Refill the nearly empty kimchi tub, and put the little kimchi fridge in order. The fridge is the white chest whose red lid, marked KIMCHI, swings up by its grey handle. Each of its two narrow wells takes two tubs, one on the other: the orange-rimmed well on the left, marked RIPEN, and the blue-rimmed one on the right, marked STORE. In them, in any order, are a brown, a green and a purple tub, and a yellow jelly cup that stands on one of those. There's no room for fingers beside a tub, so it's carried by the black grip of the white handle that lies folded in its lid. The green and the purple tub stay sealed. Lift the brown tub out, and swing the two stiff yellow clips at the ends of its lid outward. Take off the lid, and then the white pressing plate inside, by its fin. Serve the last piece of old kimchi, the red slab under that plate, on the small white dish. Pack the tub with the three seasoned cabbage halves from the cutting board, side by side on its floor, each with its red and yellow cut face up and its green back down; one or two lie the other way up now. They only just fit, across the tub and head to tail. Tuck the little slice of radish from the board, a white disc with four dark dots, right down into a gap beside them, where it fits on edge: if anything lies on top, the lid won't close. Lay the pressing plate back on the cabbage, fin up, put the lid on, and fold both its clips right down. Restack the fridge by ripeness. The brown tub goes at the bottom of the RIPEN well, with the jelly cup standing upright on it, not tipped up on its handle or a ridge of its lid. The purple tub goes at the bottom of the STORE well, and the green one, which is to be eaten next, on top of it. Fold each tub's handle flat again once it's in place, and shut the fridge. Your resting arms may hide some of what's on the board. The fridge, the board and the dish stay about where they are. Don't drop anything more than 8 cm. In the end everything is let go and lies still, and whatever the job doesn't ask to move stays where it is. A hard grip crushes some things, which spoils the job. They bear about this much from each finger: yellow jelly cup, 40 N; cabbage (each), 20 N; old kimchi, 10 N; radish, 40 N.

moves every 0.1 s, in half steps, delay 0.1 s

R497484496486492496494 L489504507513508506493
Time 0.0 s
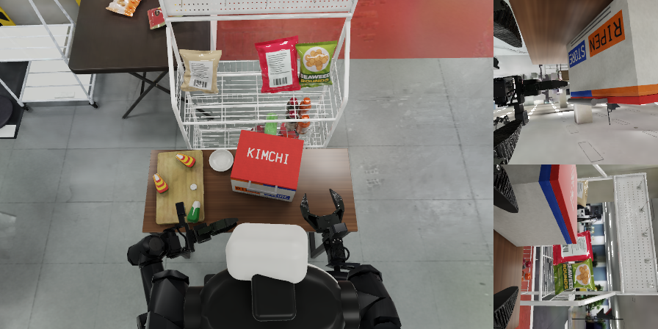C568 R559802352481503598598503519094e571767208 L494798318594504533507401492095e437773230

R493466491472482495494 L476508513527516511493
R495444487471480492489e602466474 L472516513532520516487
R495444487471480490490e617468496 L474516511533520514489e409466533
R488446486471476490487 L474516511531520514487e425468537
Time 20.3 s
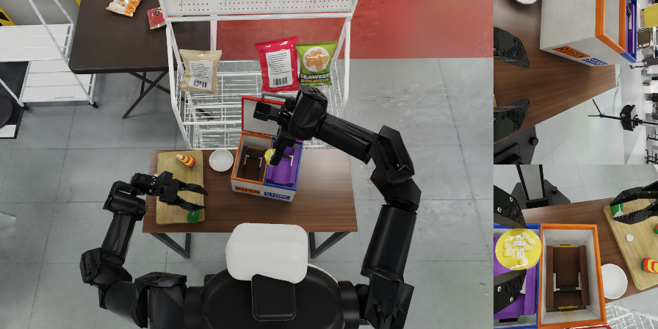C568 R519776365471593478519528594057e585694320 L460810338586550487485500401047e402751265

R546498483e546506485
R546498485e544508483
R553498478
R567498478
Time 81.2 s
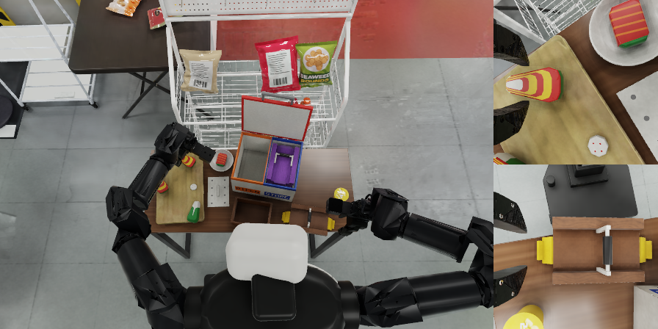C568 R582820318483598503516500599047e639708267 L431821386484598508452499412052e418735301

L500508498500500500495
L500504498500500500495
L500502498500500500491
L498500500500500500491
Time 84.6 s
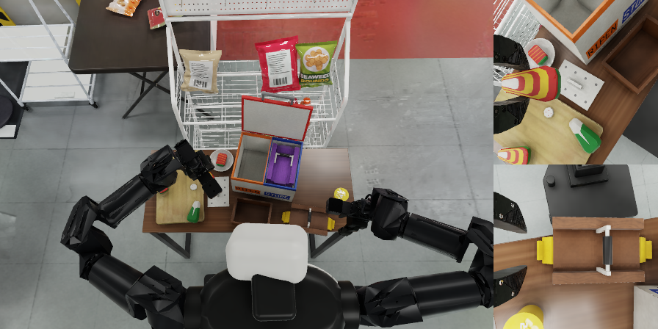C568 R582820318483598503516500599047e639708267 L460785356504598517415513449036e395724285

L560496455503522494500
L540498467500514498500
L540500469500514498500
L555500462503518494500e503498506
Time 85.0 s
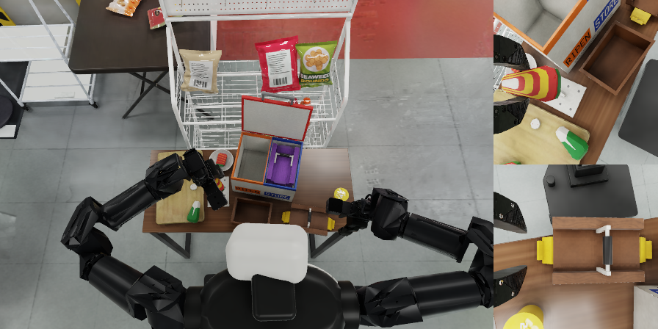C568 R582820318483598503516500599047e639708267 L469784349509598518410516460036e395725285

L564500455503522494500e505500509
L540498471502516498500
L543508475502516496500
L556518470503520494500
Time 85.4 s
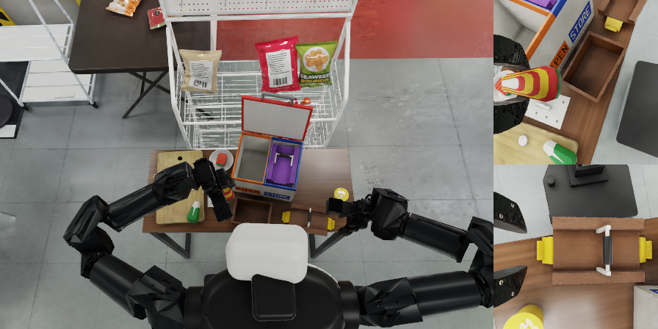C568 R582820318483598503516500599047e639708267 L479784342514597518406519472036e396726286

L565522460501524494500
L544514473500516496500
L541526481502516496500
L547542481502520496500
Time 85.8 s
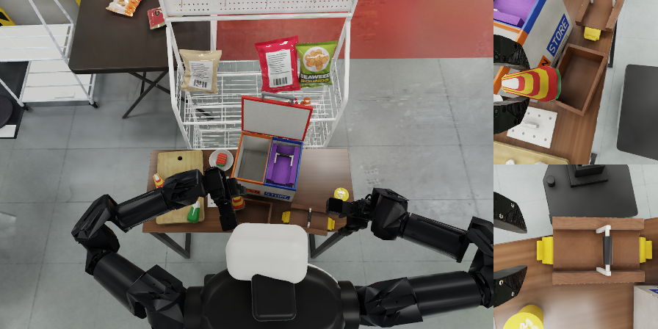C568 R582820318483598503516500599047e639708267 L490788336520596517404523485036e399729288

L553552476500522496500
L536534484500514496500
L536536486500514496500
L540542489502516496500
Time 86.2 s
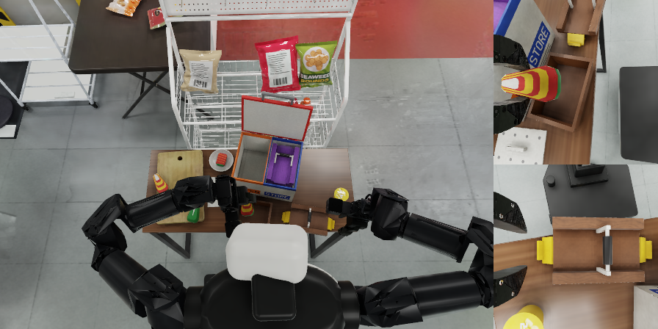C568 R582820318483598503516500599047e639708267 L498796333525595516403526498036e403733289

L540544485500518496500
L532534488500514496500
L521522492500508498500
L519518492500508500500
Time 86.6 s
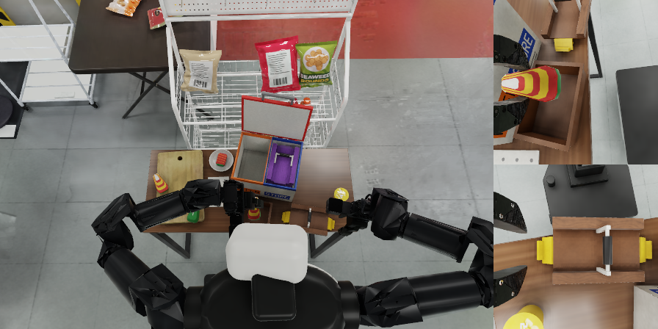C568 R582820318483598503516500599047e639708267 L505804331529595514404528508036e407736291

L519518496500508498500
L517516496500506498500
L513512495
L513510493500504498500
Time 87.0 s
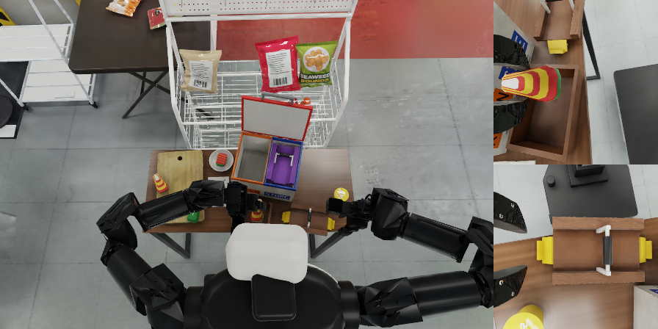C568 R582820318483598503516500599047e639708267 L508807330530594513405529512036e409738292

L512510497500506498500
L510512497
L512510497502504500500
L508506497
